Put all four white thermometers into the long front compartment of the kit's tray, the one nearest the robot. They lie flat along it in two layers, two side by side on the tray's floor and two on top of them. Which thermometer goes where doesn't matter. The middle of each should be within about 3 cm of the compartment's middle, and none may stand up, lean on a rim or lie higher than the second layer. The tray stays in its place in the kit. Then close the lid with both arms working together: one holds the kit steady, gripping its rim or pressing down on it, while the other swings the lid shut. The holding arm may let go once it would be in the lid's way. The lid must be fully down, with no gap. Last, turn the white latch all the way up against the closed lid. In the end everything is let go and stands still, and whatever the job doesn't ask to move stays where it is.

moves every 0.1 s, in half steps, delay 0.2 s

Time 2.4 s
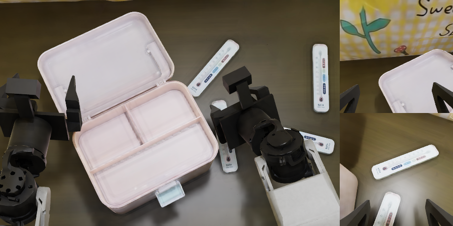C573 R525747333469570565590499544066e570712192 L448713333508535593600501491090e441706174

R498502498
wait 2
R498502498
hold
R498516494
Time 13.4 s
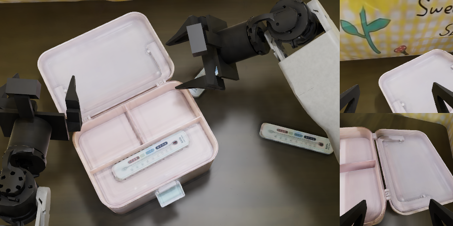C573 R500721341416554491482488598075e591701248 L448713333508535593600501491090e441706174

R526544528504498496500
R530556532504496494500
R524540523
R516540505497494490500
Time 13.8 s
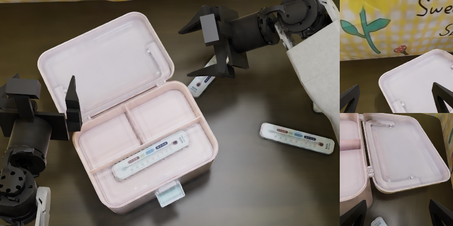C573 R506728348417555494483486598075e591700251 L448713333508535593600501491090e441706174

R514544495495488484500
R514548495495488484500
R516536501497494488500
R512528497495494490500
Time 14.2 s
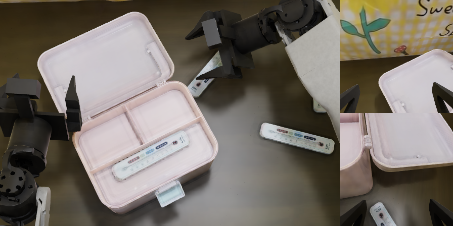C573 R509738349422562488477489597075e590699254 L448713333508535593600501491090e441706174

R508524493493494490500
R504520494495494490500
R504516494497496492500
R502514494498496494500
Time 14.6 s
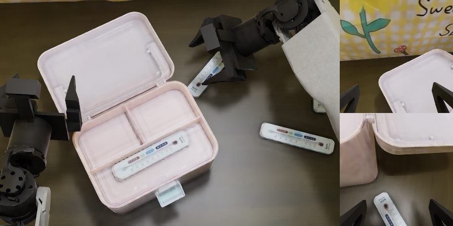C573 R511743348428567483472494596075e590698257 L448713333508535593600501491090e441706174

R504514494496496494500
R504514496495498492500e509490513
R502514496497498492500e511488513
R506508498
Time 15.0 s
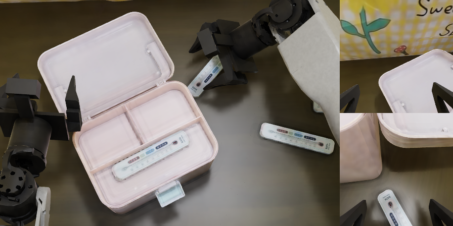C573 R511747347431570479468498595075e589697258 L448713333508535593600501491090e441706174

R510500503
R510500505
R506500502
R506500502
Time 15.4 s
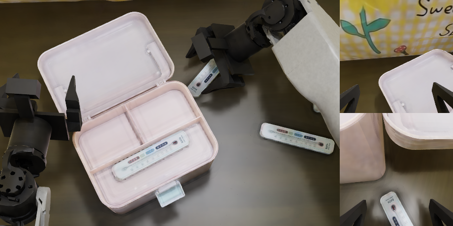C573 R511748345434571477466499594075e590696260 L448713333508535593600501491090e441706174

R504500502
R504500502
hold
hold
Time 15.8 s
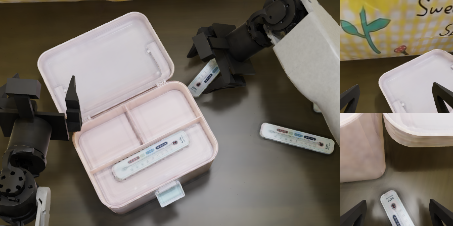C573 R511748346434571477467499594075e590696260 L448713333508535593600501491090e441706174

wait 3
R508528499498498500500
R516554497
R512560497
R500546494
R488532493
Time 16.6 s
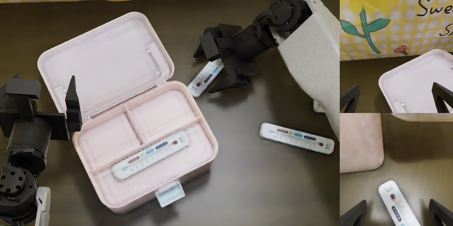C573 R515754347434571477468500595075e590696260 L448713333508535593600501491090e441706174

R488520493
R492518495
R494518496
R496516494500498500460
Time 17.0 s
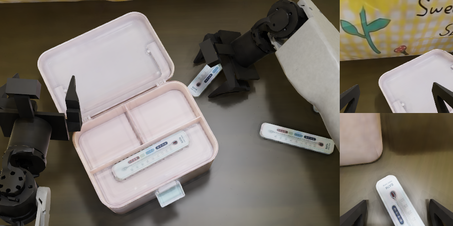C573 R515759347434571477468500595075e588696260 L448713333508535593600501491090e441706174

R494506494500496500460
R494504498502498500460
R496506496500498500460
R496506494500498500471
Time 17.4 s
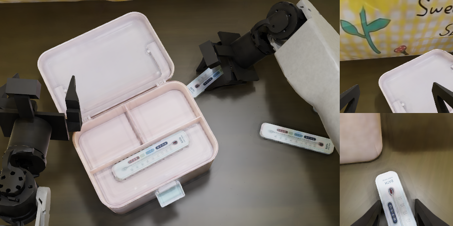C573 R515760347434571477467500594035e587696261 L448713333508535593600501491090e441706174

R496506496500500500471
R496504496500500500471
R498504496
R500504496
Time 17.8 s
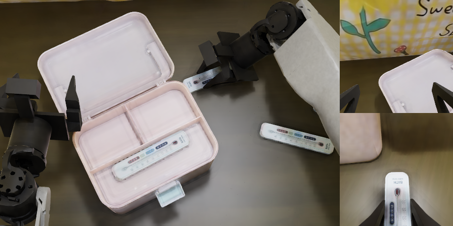C573 R514760347434571477467500594029e587696261 L448713333508535593600501491090e441706174

R497486508500504496490
R495466520498508494490
R489436545497520490490
R480414565497528486490
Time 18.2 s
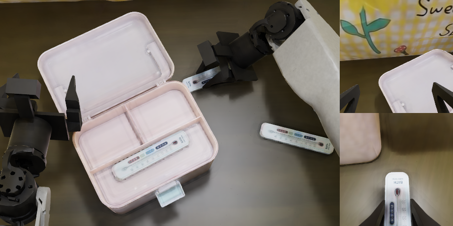C573 R514760347434572477468501595029e587696261 L448713333508535593600501491090e441706174

R473388576499532486490
R465380572499536486490
R455380541497534490490
R449382517495530492490
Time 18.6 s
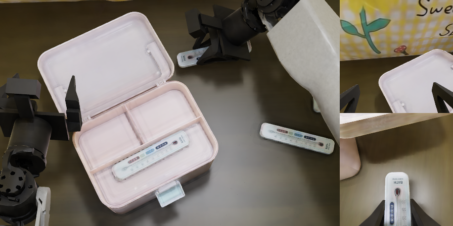C573 R511746357440579487489508599029e587694265 L448713333508535593600501491090e441706174

R446388477494520498490
R447398451496514504490
R458426437499504510490
R471456432499498510490
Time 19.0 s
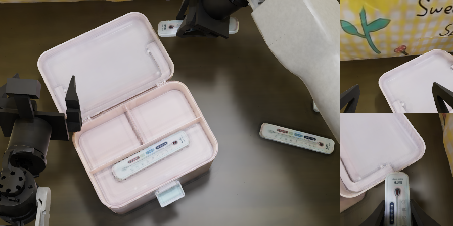C573 R501724359442582497510510599029e586693267 L448713333508535593600501491090e441706174

R484472435497496508490
R491480456498498506490
R491478454501494510490
R486478441501492512490
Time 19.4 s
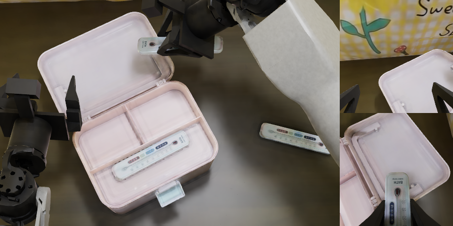C573 R494716346438578496508512599029e587696261 L448713333508535593600501491090e441706174

R485476431501490514490
R491488449501492510490
R490492447503490512490
R488490437505486514490
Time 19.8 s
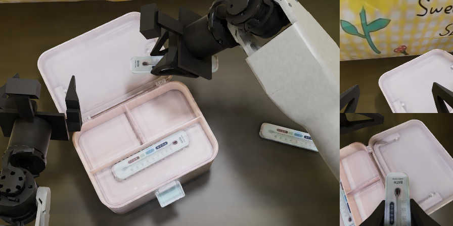C573 R491712335433574493503512599029e589699254 L448713333508535593600501491090e441706174

R489486429505484516490
R492494446501488510490
R494498446503486512490e503512460
R492496436507482516490e505514454
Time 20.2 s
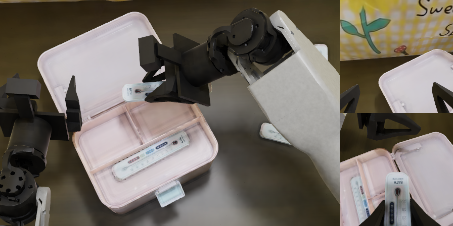C573 R488711323427568488492509599029e591702246 L448713333508535593600501491090e441706174

R491496426505480518490
R488506417505476518490
R493508426507478518490
R498506438507480516490
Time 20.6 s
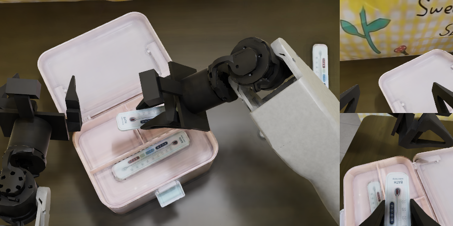C573 R486711312423561483480502598029e592704238 L448713333508535593600501491090e441706174

R499506448505482512490
R499506460505484512490
R500504466505486510490
R502502474505490508490
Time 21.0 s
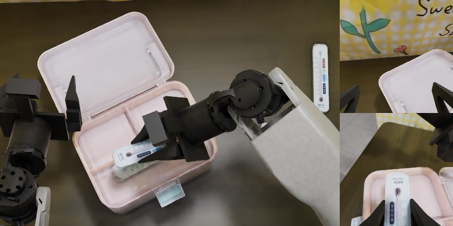C573 R484714299420554474466495594029e594705230 L448713333508535593600501491090e441706174

R503502480502492506490
R503500484502494506490
R501504492
R504508498
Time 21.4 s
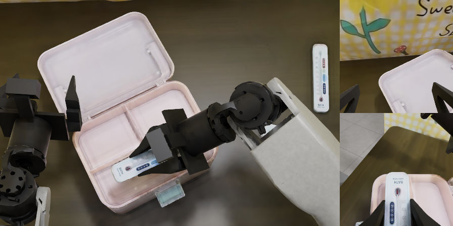C573 R484715295419551471461490591029e594706227 L448713333508535593600501491090e441706174

R504510500
R504512500
R504506500
hold
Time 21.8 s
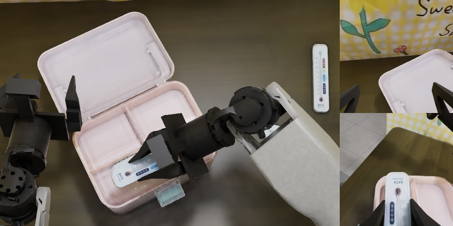C573 R484716293419551470459489591029e595706226 L448713333508535593600501491090e441706174

R502496502
R502496504
R502496502
R502496502
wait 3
R514504497496500506490
R528508496495502510490
R524522498496502504490
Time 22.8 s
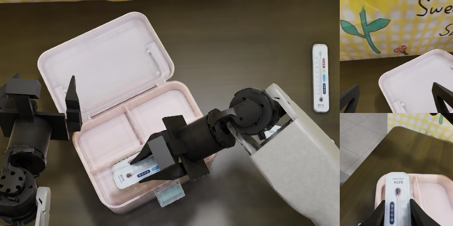C573 R484717293419550469459489590029e595706226 L448713333508535593600501491090e441706174

R510534495
R498534496
R496534498
R498530498
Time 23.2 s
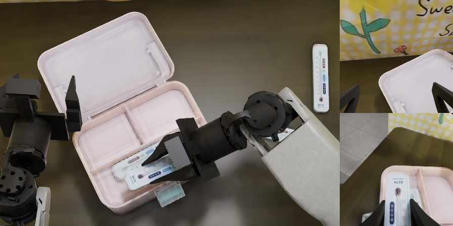C573 R488721293417547469460490591029e597705223 L448713333508535593600501491090e441706174

R498524498
R496510500
R496502500
R496500500500500502514
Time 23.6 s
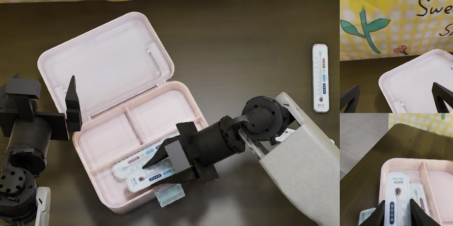C573 R488726293417547469460490591029e597705222 L448713333508535593600501491090e441706174

R496500500500500502513
R496500500500500500512
hold
hold
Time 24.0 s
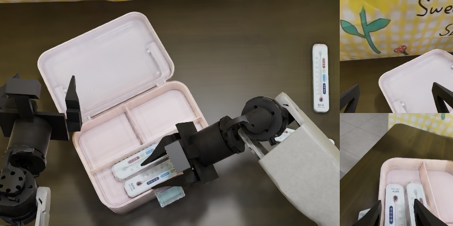C573 R488726293417546469460490591039e596706222 L448713333508535593600501491090e441706174

hold
hold
R504486494504514496500
R509470489508526493500
R517470477509530489515
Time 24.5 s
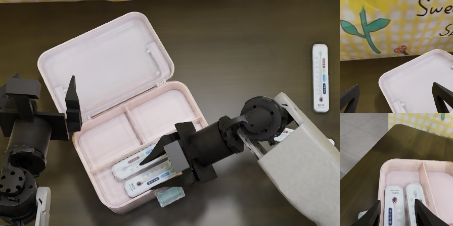C573 R488726294417547471462489592040e597705221 L448713333508535593600501491090e441706174

R527488478507532486515
R531496484507532484509
R533498484505532482500
R535498490503530480500
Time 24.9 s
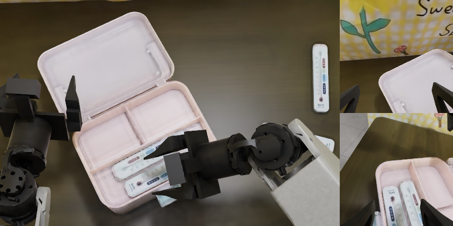C573 R490721292416554493482484597054e601704210 L448713333508535593600501491090e441706174

R536498492501530480500
R542502501501530478500
R547504507499530478500
R555508510497530478500
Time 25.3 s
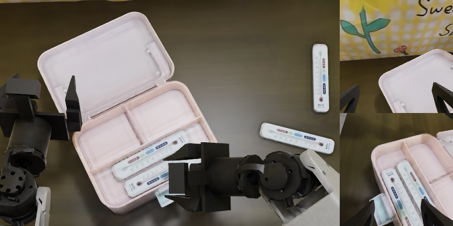C573 R497721292426566513502483599055e605702201 L448713333508535593600501491090e441706174

R559512518494530476500
R564518524493526478500
R564518530493522482500
R560518530493518486500e498500498
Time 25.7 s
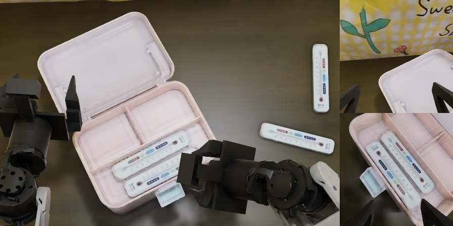C573 R508723295441577525521485597055e607700198 L448713333508535593600501491090e441706174

R558522530493512490500e494504496
R558528534492510495500
R556532532490510497500
R535520520494506496500
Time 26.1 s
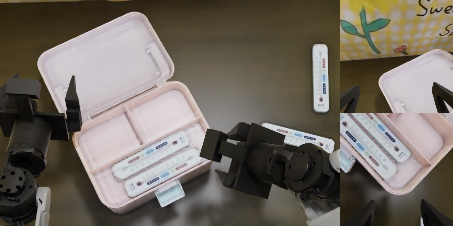C573 R521726303452582529531485594055e608700199 L448713333508535593600501491090e441706174

R536520524496502500500
R546526531494498506500e490506501
R561532542494500506500e488508503
R540526529
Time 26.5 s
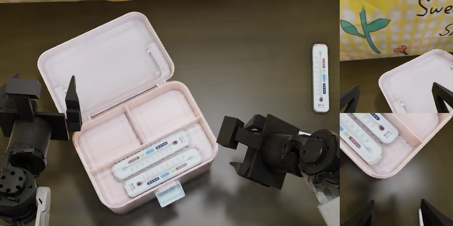C573 R528731306452584525533491594055e608700199 L448713333508535593600501491090e441706174

R523528517497498508500
R530530524497492516500
R551538537497496514500
R540532527497498508500
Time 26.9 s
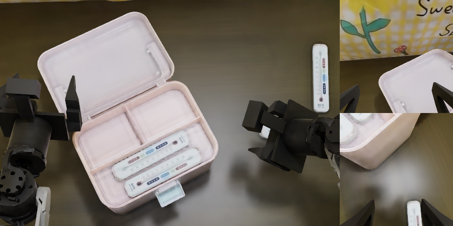C573 R536736313447581523532494594055e607700201 L448713333508535593600501491090e441706174

R523522521501498510500
R517518517503496510500
R517522515501496510500
R517522513499498508500
